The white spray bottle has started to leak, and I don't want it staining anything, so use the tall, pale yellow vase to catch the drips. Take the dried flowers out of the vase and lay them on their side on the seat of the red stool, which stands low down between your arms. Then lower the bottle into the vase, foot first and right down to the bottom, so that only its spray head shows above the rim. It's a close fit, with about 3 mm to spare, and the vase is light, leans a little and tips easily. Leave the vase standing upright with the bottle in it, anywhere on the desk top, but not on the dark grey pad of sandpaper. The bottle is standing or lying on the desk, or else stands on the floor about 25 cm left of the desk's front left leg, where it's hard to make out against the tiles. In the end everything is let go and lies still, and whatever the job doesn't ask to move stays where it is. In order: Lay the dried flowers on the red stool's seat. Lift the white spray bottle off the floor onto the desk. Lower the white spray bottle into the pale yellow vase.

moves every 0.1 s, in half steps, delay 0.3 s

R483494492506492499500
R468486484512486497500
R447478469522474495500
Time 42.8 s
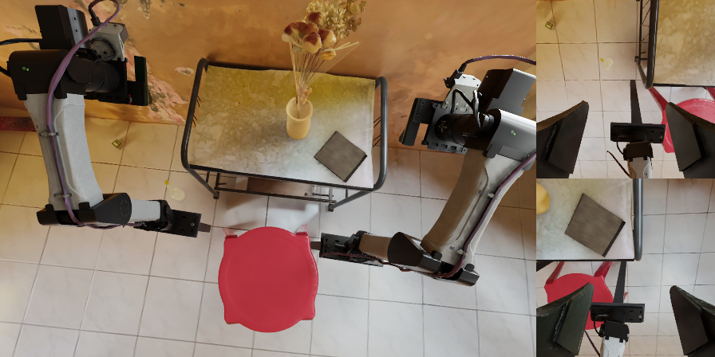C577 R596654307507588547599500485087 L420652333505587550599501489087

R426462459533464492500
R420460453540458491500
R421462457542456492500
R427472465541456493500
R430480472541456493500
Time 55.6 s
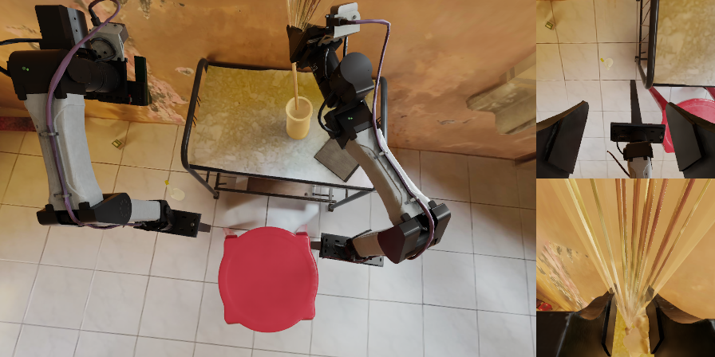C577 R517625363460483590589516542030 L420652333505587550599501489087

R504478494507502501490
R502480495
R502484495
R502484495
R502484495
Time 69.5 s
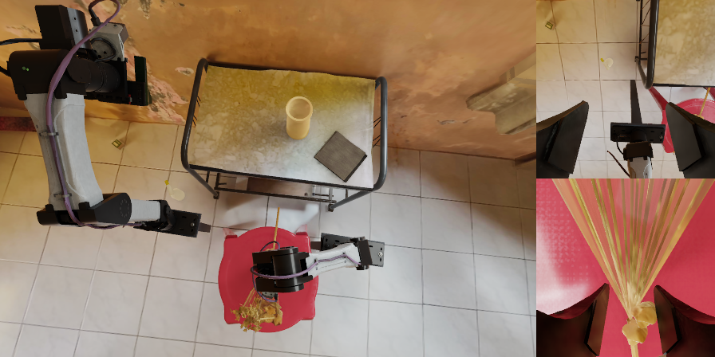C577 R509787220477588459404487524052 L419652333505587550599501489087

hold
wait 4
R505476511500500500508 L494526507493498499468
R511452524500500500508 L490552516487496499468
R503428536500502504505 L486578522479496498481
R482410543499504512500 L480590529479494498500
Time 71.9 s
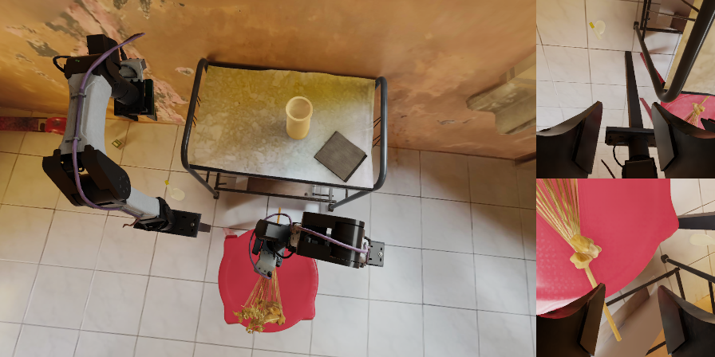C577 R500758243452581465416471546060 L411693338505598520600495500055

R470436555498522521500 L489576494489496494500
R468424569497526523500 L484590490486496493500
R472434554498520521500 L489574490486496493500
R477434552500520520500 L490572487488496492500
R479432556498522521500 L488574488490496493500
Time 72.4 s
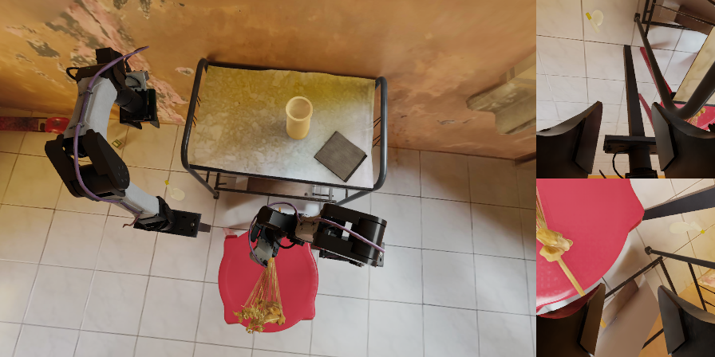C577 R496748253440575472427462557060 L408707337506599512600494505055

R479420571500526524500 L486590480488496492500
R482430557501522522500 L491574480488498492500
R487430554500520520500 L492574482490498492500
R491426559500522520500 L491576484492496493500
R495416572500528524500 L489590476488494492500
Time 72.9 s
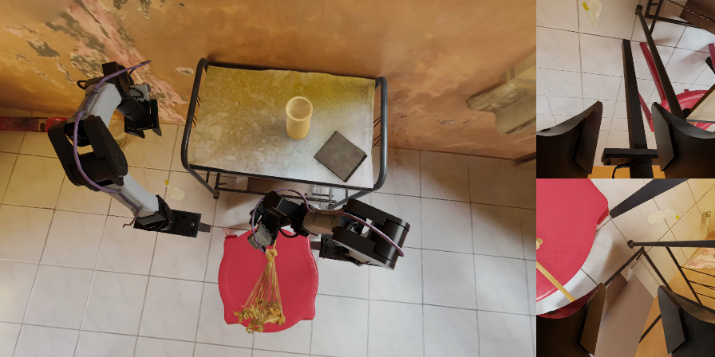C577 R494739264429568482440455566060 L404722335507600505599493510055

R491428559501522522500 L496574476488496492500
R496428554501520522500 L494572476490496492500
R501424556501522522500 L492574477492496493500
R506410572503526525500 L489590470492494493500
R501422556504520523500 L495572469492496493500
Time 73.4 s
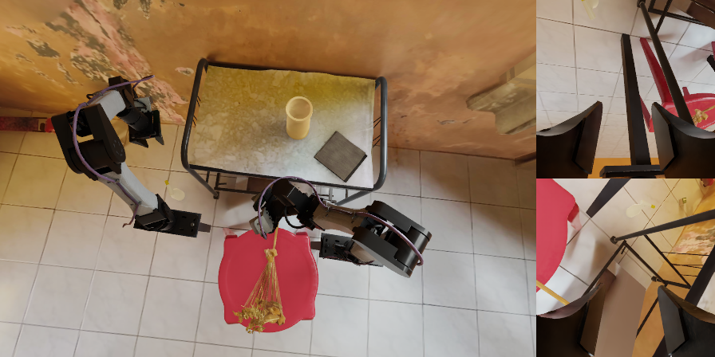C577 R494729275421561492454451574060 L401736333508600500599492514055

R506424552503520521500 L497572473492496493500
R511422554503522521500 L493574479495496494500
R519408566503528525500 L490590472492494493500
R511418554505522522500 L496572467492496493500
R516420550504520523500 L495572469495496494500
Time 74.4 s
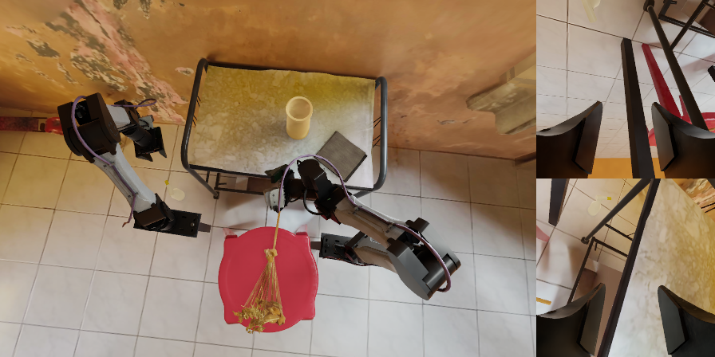C577 R503711294413546516487446583060 L395763327510599497597491524055

R542400554505528526500 L490590472498494496500
R529410544508520523500 L494570472498496496500
R530410537508520523500 L492568477501496497500
R536408536506520524500 L487572486504496500500
R548396544507526525500 L486590478503494501500
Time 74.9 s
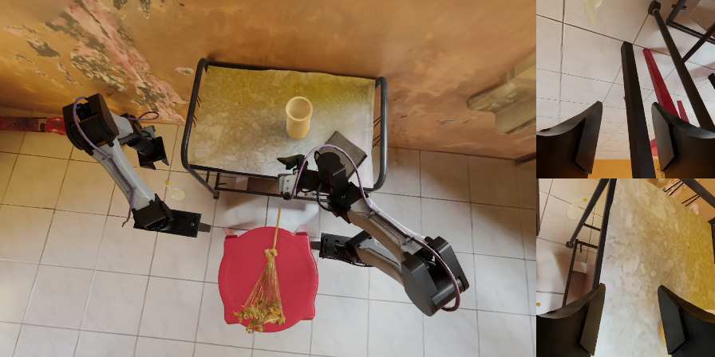C577 R511701301412537529505446584060 L393778323511599497595491529055

R535408535510520522500 L492572477
R535406530510520522500 L486568484503496501500
R543402527508522523500 L481572491506496504500
R557392534510526526500 L477588488507494506500
R542402525512520521500 L486570480
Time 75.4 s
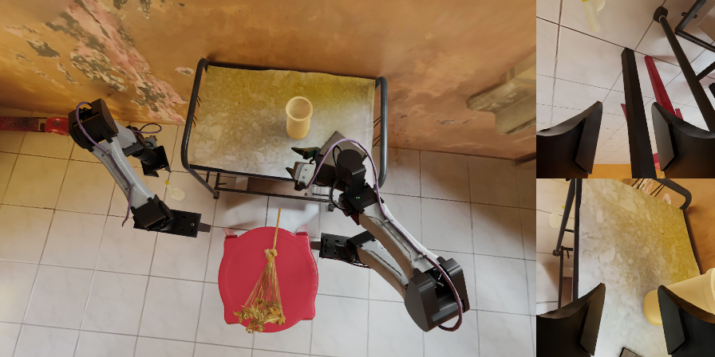C577 R519693307413530540521448583060 L391792319510600499594491533055

R541404519510518522500 L487570477503496503500
R546402514510520522500 L484572483507496506500
R559392515510526526500 L479588483508494507500
R544402511512520521500 L490570478504496505500
R542404505512518521500 L490570478505496506500
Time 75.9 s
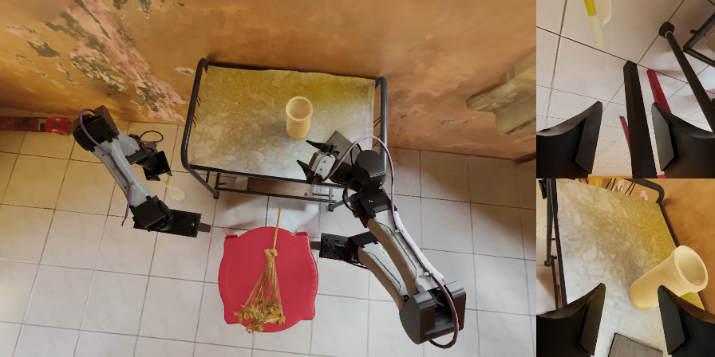C577 R529684310417522552537452579060 L387805318507600504592492537055

R547408501510518522500 L486572480509496509500
R559400500511524524500 L481588478509494511500
R542408496513518518500 L488568474505496506500
R530416493512514517500 L490566474506496508500
R524426494511510515500 L488562479507498510500
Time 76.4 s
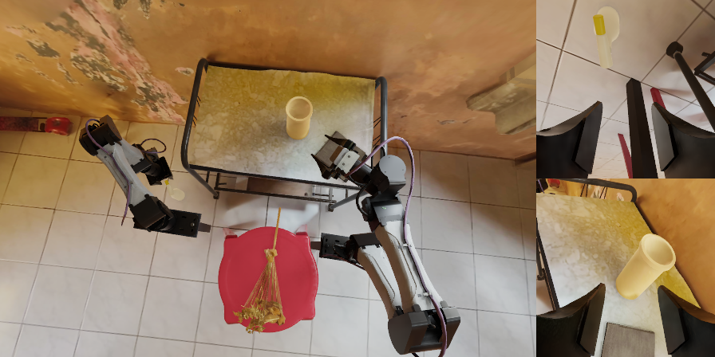C577 R539675311424513564554458573060 L384819316502599511591494541055

R526430495510512513500 L486566480509496511500
R524430494511510510500 L493560475506496508500
R519432494513508509500 L496546476503498507500
R514438496514506507500 L496538482503500507500
R510444498513506505500 L497532484502500505500
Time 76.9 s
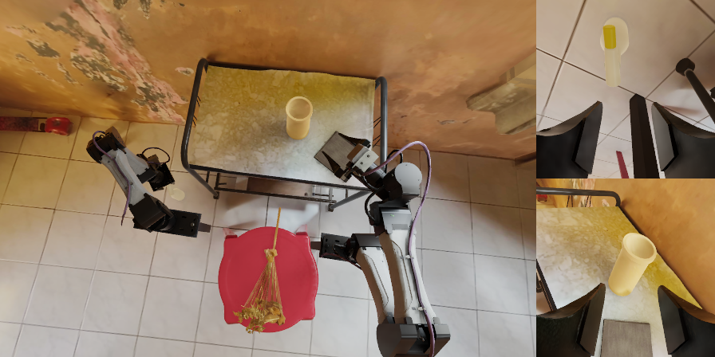C577 R545669311429507570563463568060 L382832313496599516589497545055

R505446498514504502500 L500530480502500504500
R506446499516504502500 L503528477499498503500
R506444499516504502500 L505528476499500503500
R506444499516504502500 L505528476499500503500
R506452499513504501500 L505528476499500503500
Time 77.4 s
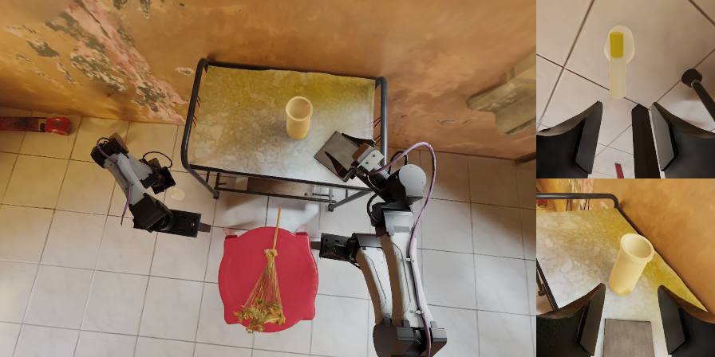C577 R547668310429506571565466568060 L381837312491598520588498547055

R504468500509504500500 L505522478
R503488503 L506516480
R503498503 L507510481
R503500503 L507510481
L509510481
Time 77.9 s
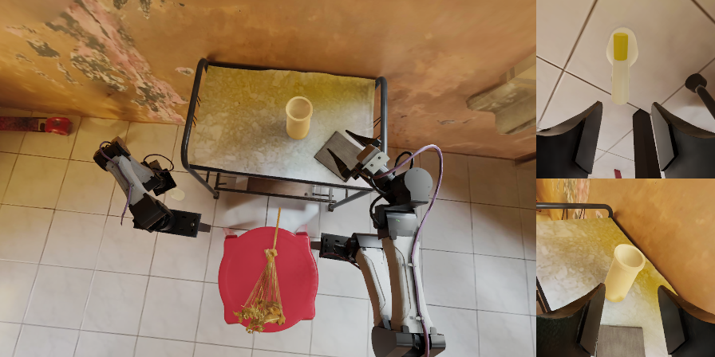C577 R547661310430501571565462565060 L380841311489597521588499548055

L509510481
L509508481
L507506486
L502502495
hold
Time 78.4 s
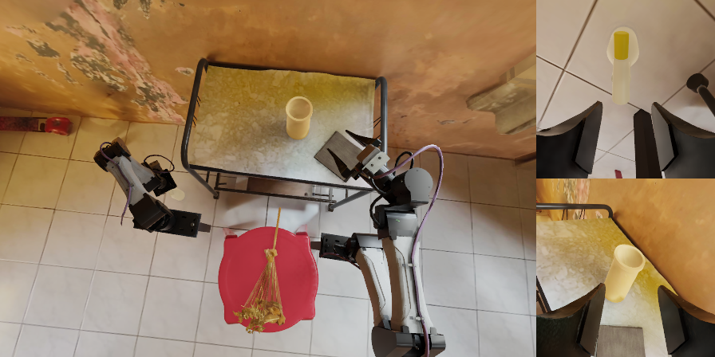C577 R547661310430501571565462565060 L381842310489597521588500547055

hold
hold
hold
L497516503
L492534506503500501500
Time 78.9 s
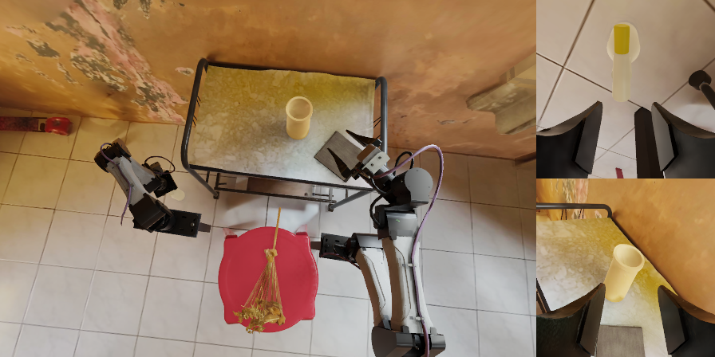C577 R547661310430501572566462565060 L381842308489597520588500547055

L492544506
L498542496499502498500
L504536494
L506528493
L507518492496502495500
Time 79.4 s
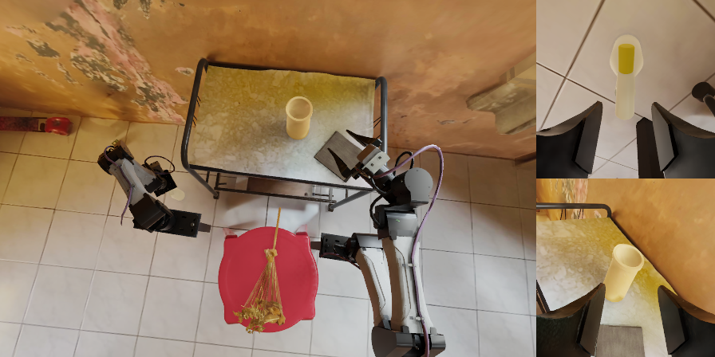C577 R547661310430501572566462565060 L378847311487596523588501547055

L508514490496502495500
L508516490498502495500
L507518492
L507520492
L508518494498502495500
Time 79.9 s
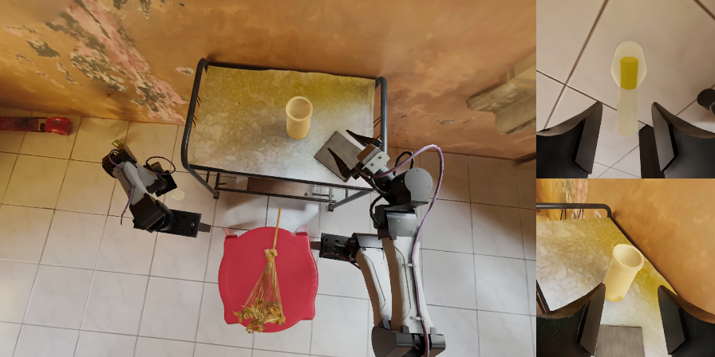C577 R547661310430501572566462565060 L377852312486596523589502546055

L510514493498502495500
L512508492498502495500
L513504490498500495500
L512502492498500495500
L512502492498500495500
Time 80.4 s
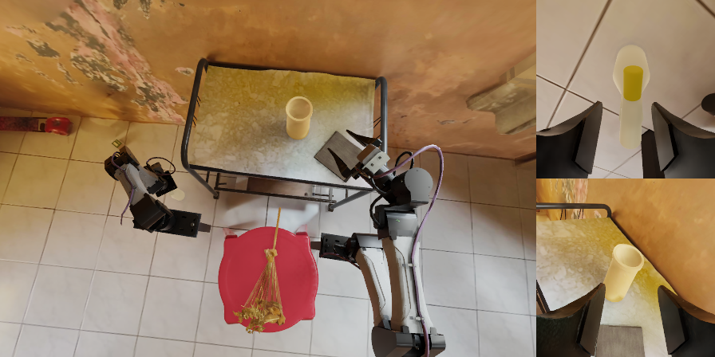C577 R547661310430501572566462565060 L376855312485596524589502546055

L512502492498500495500
L510502493
L509502496
L507500497
L504500500
hold
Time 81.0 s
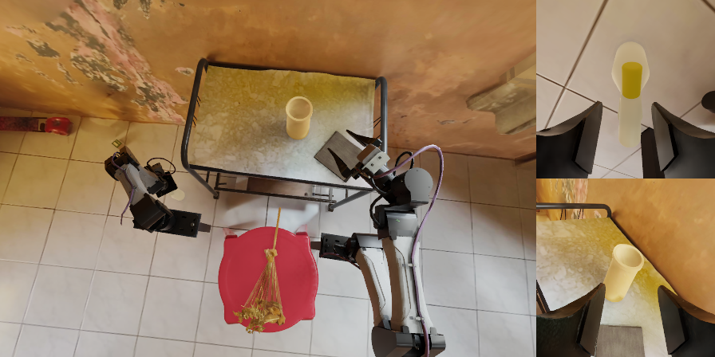C577 R547661310430501572566462565060 L377855311486596522589502546055

hold
hold
hold
hold
L500500500500500500460
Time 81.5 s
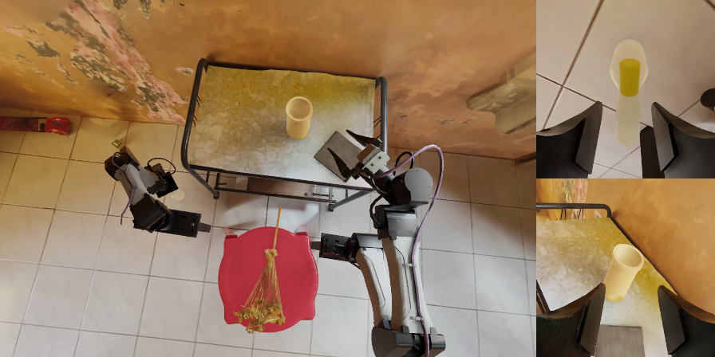C577 R547661310430501572566462565060 L378855311488597522589501545055

L500500500500500500460
L500500500500500500461
L500500500500500500476
L498500501500500500476
L498500501500500500476
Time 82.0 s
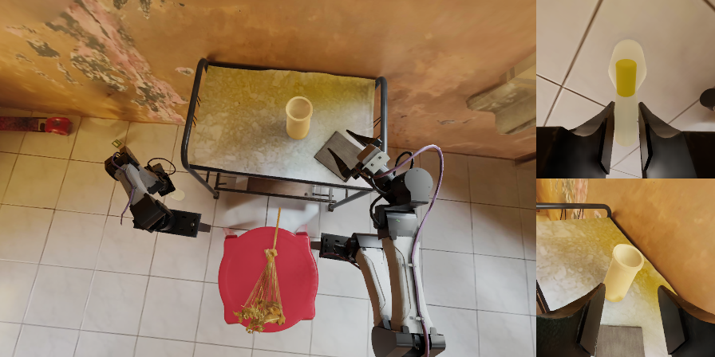C577 R547661310430501572566462565060 L378855311488597522589501545025

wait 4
L500470500
L500442500
L497396508503502503490
L481360531510502508490
L456338564521504517490
L437380585525504522490
L439380589528504523490
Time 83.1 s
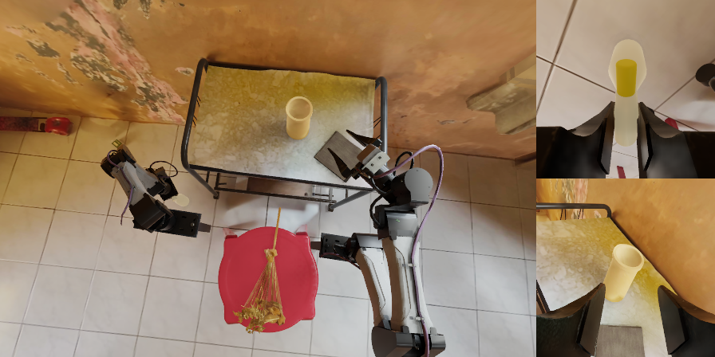C577 R547661310430501572566462565060 L385848302495599515589498545025

L458372572524504520490
L482344552523506516490
L488336551522508514490
L481338559525508517490
L476336568526506519490
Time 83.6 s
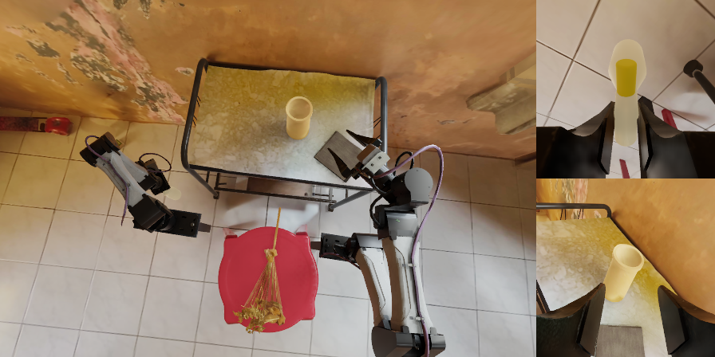C577 R547661310430501572566462565060 L381824307489597521589500545025

L476334568526506519490
L482334563525506517490
L488336551524506513490
L499340538520504511490
L507344530517504508490
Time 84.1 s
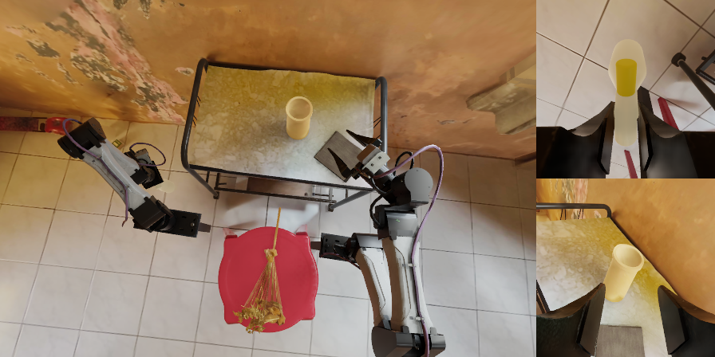C577 R547661310430501572566462565060 L382794311486595529591502540025

L512344527514506507490
L516346526513506505490
L515346524513504505490
L520350515511504504490
L526354508507504501490
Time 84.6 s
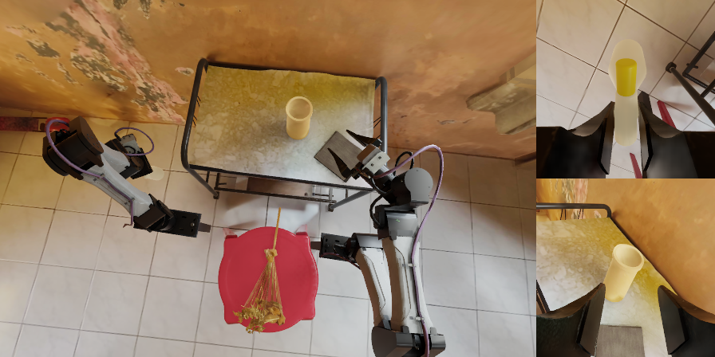C577 R547661310430501572566462565060 L382763317480590539593504537025

L526354508507504501490
L516346517510504502490
L511336524513504505490
L512332526516504506490
L515332524516504506490
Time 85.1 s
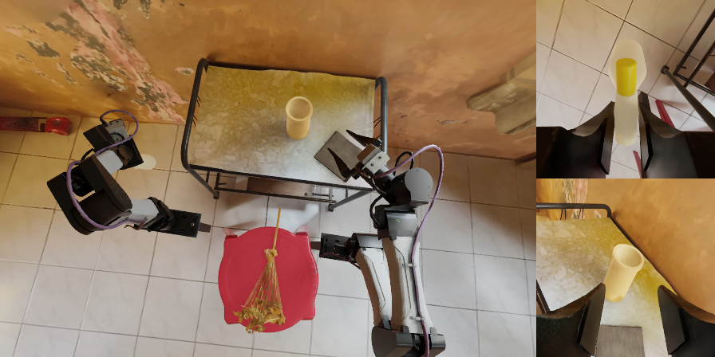C577 R547661310430501572566462565060 L384735319479587545594505534025

L517332523517504508490
L517330523517506508490
L521326521519506509490
L522322521520508511490
L533322520522510510490
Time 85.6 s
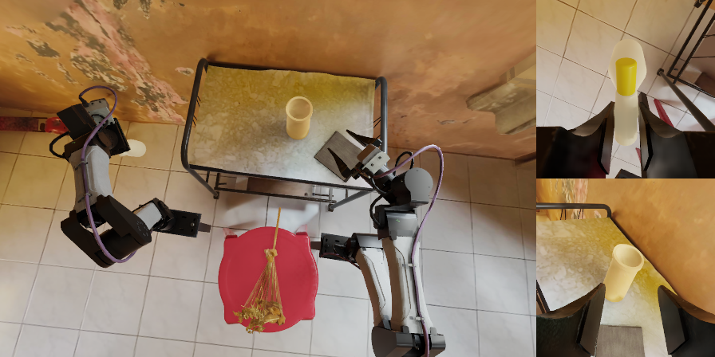C577 R547661310430501572566462565060 L386706322479584549595506530025

L539322518522512510490
L551328516520516511490
L559336515519520509490
L575352515514526507490
L585366512511530506490
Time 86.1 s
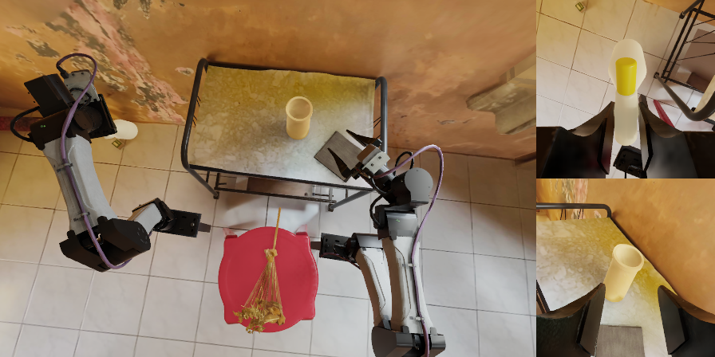C577 R547661310430501572566462565060 L392676326481581556597507522025

L587396509510530507490
L584418506509528505490
L576434503509526505490
L546448505511514504490
L550454508513514505490
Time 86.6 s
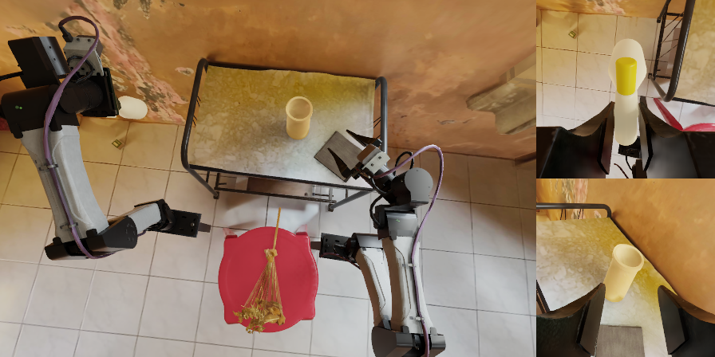C577 R547661310430501572566462565060 L409653329495579562600508498025

L560458510513518505490
L573456515515524504490
L581456518515526500490
L581460518514526498490
L578464517514524498490
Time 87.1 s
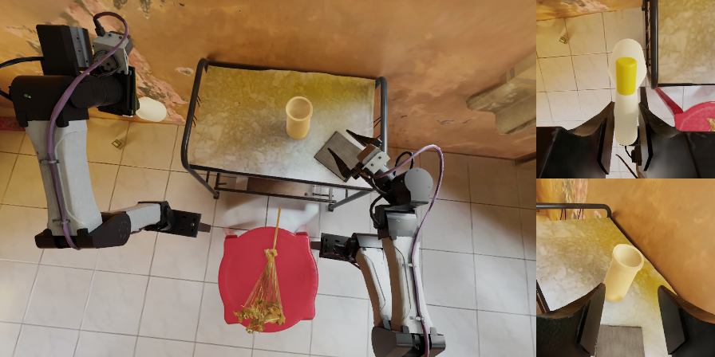C577 R547661310430501572566462565060 L423650328505582556597508479025

L580472517514526498490
L582478516512526497490
L580480517512524497490
L576492518508524499490
L574506519504522498490
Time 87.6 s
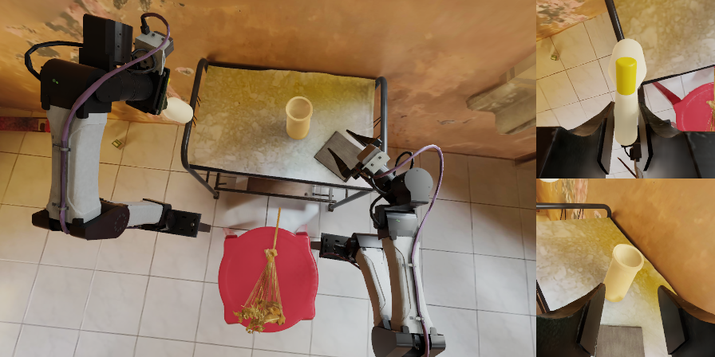C577 R547661310430501572566462565060 L440650329517585550590507457025

L572516518502522499490
L558532518500518500490
L544548515498514501490
L536562517495510502490
L531542521500508500490
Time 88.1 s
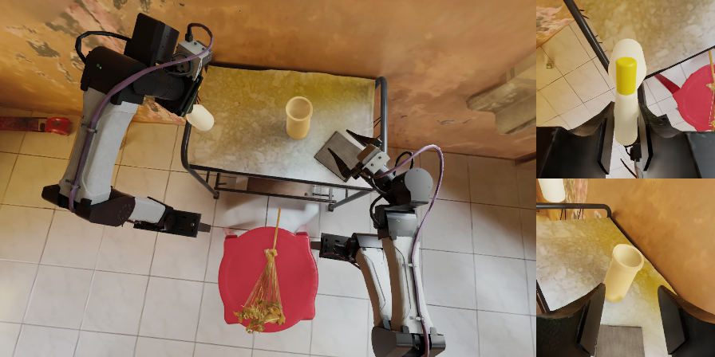C577 R547661310430501572566462565060 L454656329522590538581505442025

L531544525502506499490
L526542523504504498490
L520546520504504498490
L520544520502504499490
L521530521505504498490
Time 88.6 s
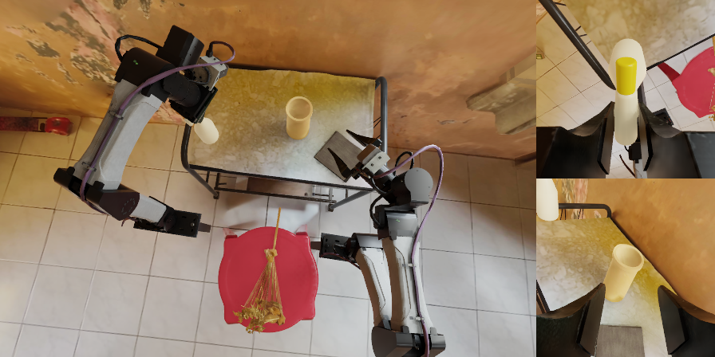C577 R547661310430501572566462565060 L457670329518595525578502438025

L521520521507504497490
L520516520507504497490
L518514516507504497490
L517514514507504497490
L517514512507504497490
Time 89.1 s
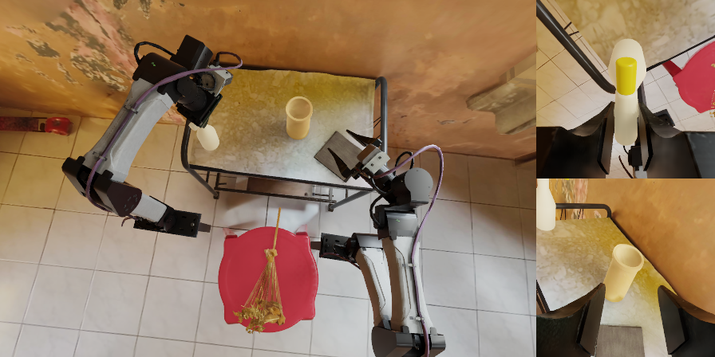C577 R547661310430501572566462565060 L457679329515597519578501438025

L517512512507504497490
L517512512505504498490
L517508512505504498490
L516504510507504497490
L516498510509504496490
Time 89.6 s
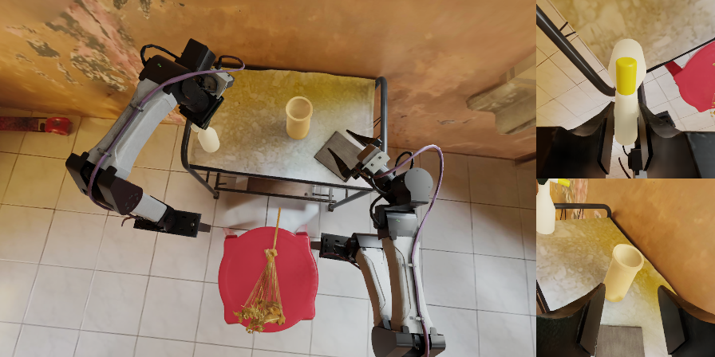C577 R547661310430501572566462565060 L457683329513598517578500438025

L513496509509504496490
L513494509509504496490
L513494509509504496490
L512494508509504496490
L507494506507502497490
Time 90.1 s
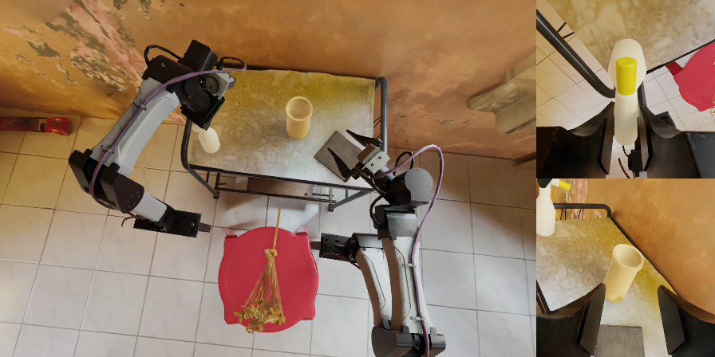C577 R547661310430501572566462565060 L457684330513598516578500438025

L503492503
L501490502
L498490501
L497490499
L497490499
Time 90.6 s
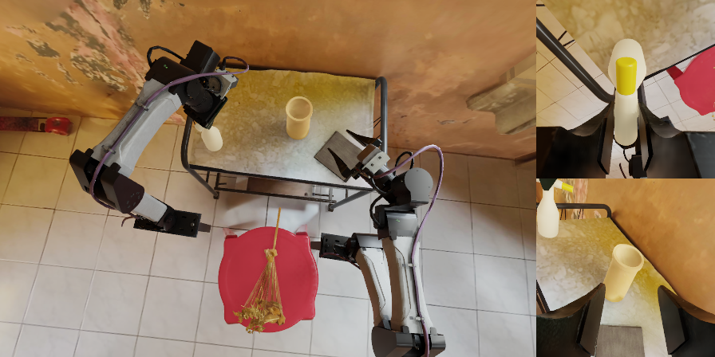C577 R547661310430501572566462565060 L459685331514597518577500437025

L497492499
L499494498
hold
hold
hold
hold
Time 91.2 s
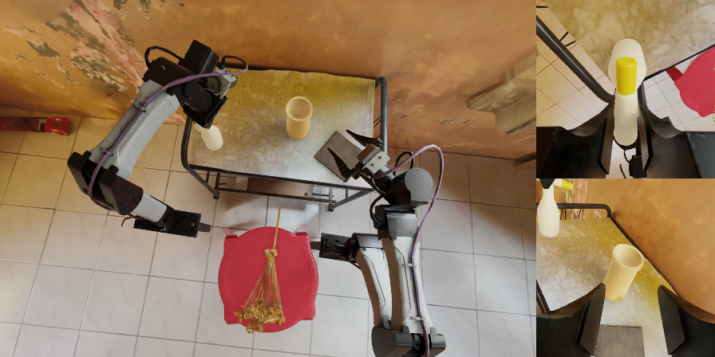C577 R547661310430501572566462565060 L459684331515597520577501437025

L500506500
L500512500
L500514500
L500516500
L501516502
L501514502
L502516504
L502516504
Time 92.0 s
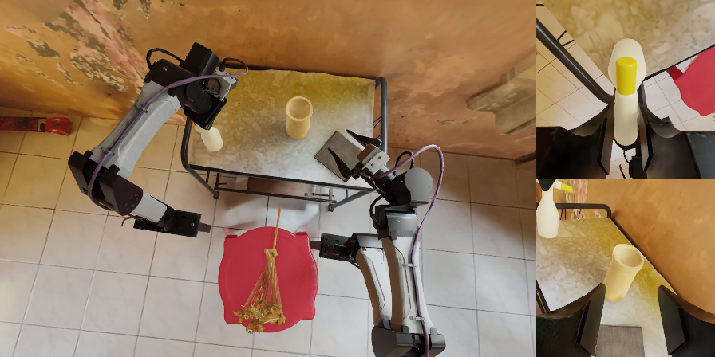C577 R547661310430501572566462565060 L459686330515597519577501436025

L502514504
L502514504
L503514503
L503514503
L501516502
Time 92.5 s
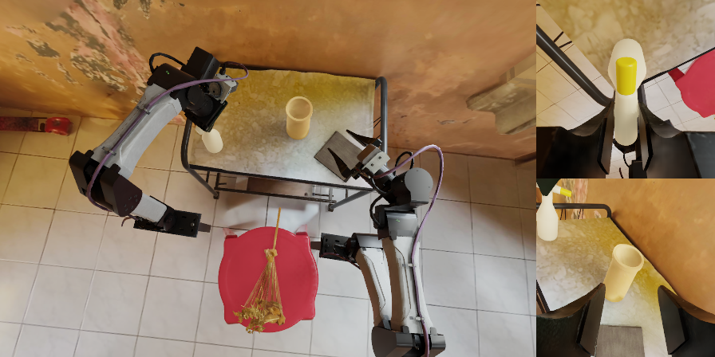C577 R547661310430501572566462565060 L459689330515597519577500436025

L502520504
L502522504
L502520505
L500500500
L500500500500500500490
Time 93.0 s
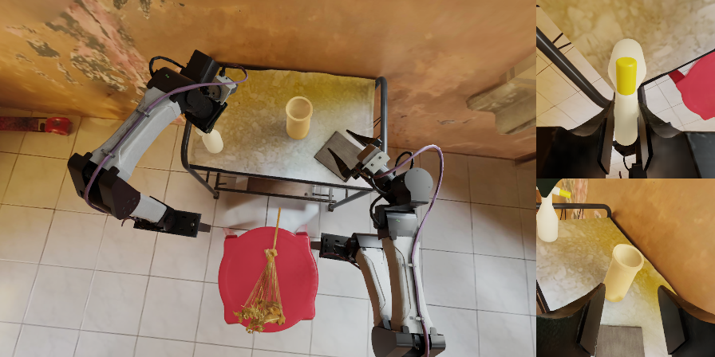C577 R547661310430501572566462565060 L459690330515597520577501436025

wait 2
L500502500500500500530
L500502500500500500530
L500502500500500500526
hold
L500506500
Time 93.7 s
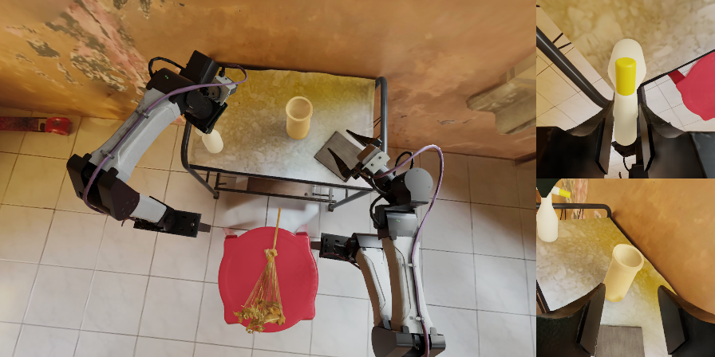C577 R547661310430501572566462565060 L459689330516597521577501436040

L500506500
L500506500
L500504500505500496500
L501504502511500491500
L501500502522500481500
L505490506532500473500
L509486511539502465500
